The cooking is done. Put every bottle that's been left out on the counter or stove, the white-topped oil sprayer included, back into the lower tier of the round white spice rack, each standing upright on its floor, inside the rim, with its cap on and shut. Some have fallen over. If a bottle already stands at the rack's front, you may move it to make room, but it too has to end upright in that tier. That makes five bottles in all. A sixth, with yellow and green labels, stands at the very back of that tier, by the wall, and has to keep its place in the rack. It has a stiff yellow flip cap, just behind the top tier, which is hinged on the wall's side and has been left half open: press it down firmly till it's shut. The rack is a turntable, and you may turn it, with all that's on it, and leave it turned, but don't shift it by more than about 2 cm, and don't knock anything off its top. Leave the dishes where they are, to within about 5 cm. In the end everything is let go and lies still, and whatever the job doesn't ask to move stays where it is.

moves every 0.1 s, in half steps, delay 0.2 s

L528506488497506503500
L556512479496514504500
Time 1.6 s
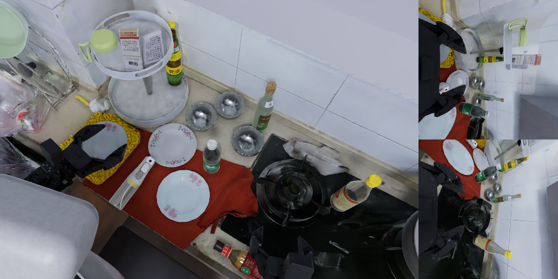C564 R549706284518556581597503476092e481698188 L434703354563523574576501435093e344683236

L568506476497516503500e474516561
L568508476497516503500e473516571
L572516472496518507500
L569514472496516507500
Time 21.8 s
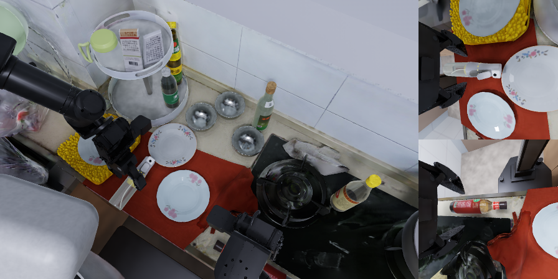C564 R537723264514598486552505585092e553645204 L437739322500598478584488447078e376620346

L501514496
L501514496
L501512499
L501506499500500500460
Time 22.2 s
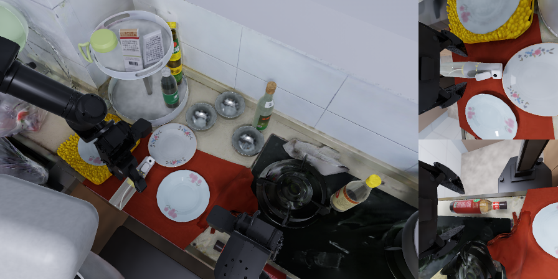C564 R537723264514598486552505585092e553645204 L437742322500598478584488447078e376623346

L501502501500500500460e494510500
L500500500500500500460e494510500
L500500500500500500460
L500500500500500500460
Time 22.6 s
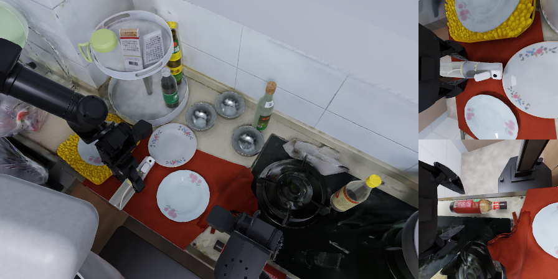C564 R537723264514598486552505585092e553645204 L437743321500597478584488447051e376624347

L500500500500500500460
L500500500500500500460
hold
hold
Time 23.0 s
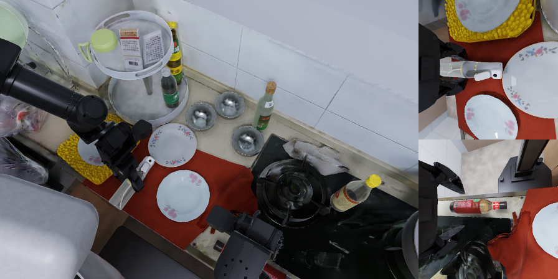C564 R537723264514598486552505585092e553645204 L437743322500597478584488447048e374623346

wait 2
L500462497
L497424494
L500402506503502494490
L497400517508502491490
L489428540514500486490e418482479
L484456557518500481490e409502473
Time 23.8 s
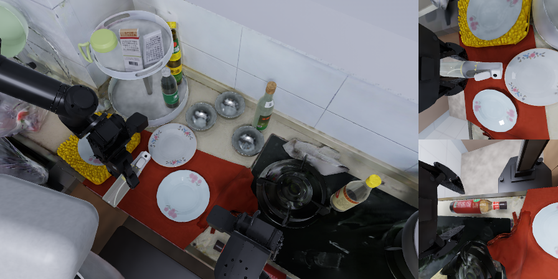C564 R537723264514598486552505585092e553645204 L436729322500598479584488446048e368619345

L480476558517498483490
L484476557518500481490
L481480562520500480490
L481484557518500481490
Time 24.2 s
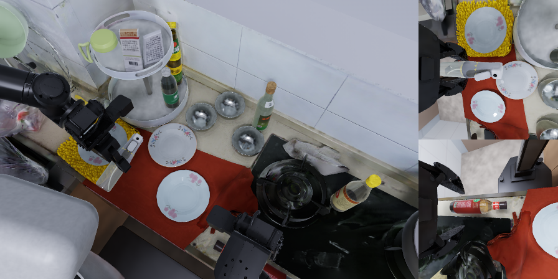C564 R537723264514598486552505585092e553645204 L432721333511599491582486444048e352618340

L480484555518500481490
L478482560518500479490
L480484555515498481490
L481484557518498481490
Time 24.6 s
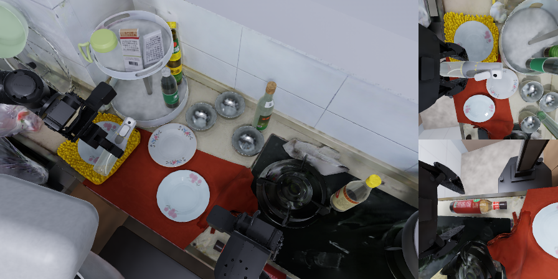C564 R537723264514598486552505585092e553645204 L427717347527596507578483440048e337622331

L481480562524500478490
L485482547517498483490
L486482545518498481490
L484480557527500476490
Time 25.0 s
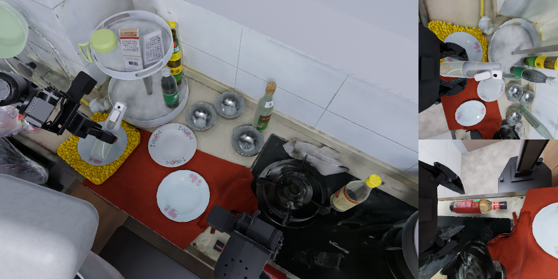C564 R537723264514598486552505585092e553645204 L423715358537591518577481439048e327628323

L478478560529496473490
L479478550528496474490
L482478544531496474490
L482482541531496474490
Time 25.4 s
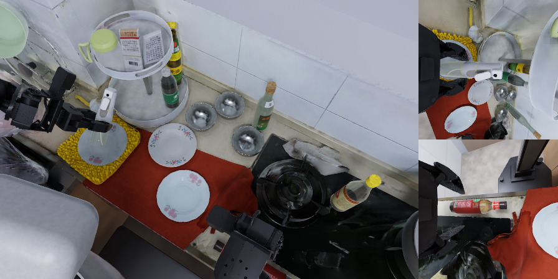C564 R537723264514598486552505585092e553645204 L419712369550579535574482435048e318637310

L483488531528496474490
L483490526527494476490
L485490521527494476490
L486492517528496477490e499550432
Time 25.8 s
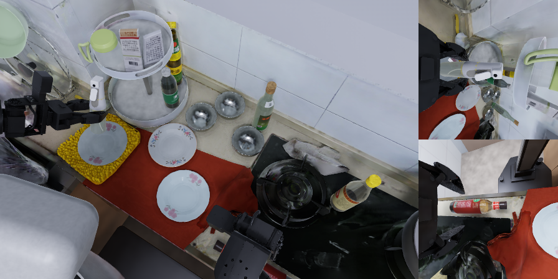C564 R537723264514598486552505585092e553645204 L415708378561559552573484433048e313646294

L485496516528494477490e508554438
L486492517528494474490
L487492516528494474490
L486494517529494476490
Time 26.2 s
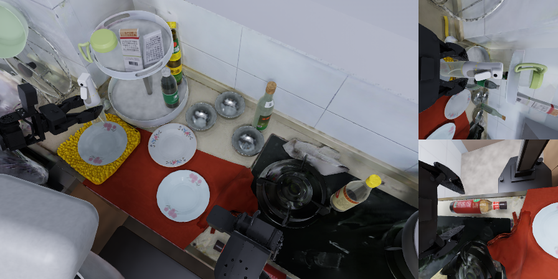C564 R537723264514598486552505585092e553645204 L412705383568532566572487432048e313657280

L489494514527494478490
L490496513521496481490
L493492513520496483490
L493492513518496484490
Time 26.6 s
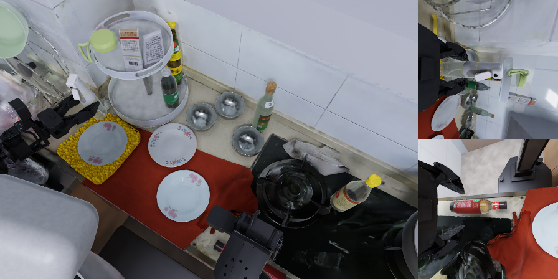C564 R537723264514598486552505585092e553645204 L409704386568509573573489433048e318667274

L495492511518496484490
L495492511517496486490
L496492510514498488490
L500492506508500494490
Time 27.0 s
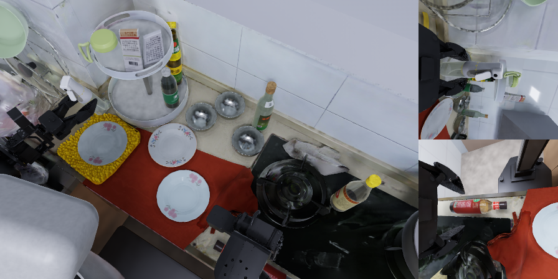C564 R537723264514598486552505585092e553645204 L407703389566493575574490434048e324676272

L503494503
L504492501
L503492500
L503492500
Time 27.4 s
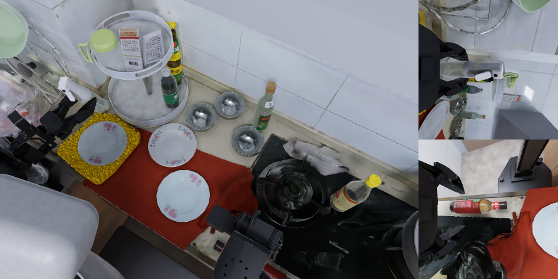C564 R537723264514598486552505585092e553645204 L406703389566490575574491434048e327679272

L503492500
L503492500
L503492500
L503494500
L503496500
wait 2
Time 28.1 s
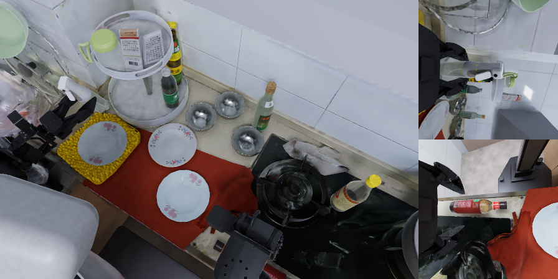C564 R537723264514598486552505585092e553645204 L406703389566489574574491433048e327680272

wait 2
L523500519
L546502539
L543502536
L543504536
L549508542
